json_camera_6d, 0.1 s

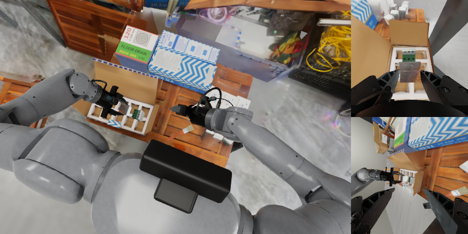R 9 -21 823, -72 -17 67, 63 24 74, 68. L -231 -34 962, 54 33 77, -29 94 -19, 43. Camera 1021, 1 -21 -98
{"right": {"position": [0.009, -0.021, 0.823], "rotation": [0.284, -0.956, 0.068, 0.632, 0.240, 0.737], "gripper": 0.068}, "left": {"position": [-0.231, -0.034, 0.962], "rotation": [0.786, 0.123, -0.605, -0.294, 0.937, -0.191], "gripper": 0.043}}

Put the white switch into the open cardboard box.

{"right": {"position": [0.009, -0.021, 0.823], "rotation": [0.285, -0.956, 0.067, 0.632, 0.240, 0.737], "gripper": 0.068}, "left": {"position": [-0.230, -0.031, 0.976], "rotation": [0.786, 0.120, -0.607, -0.292, 0.937, -0.193], "gripper": 0.000}}
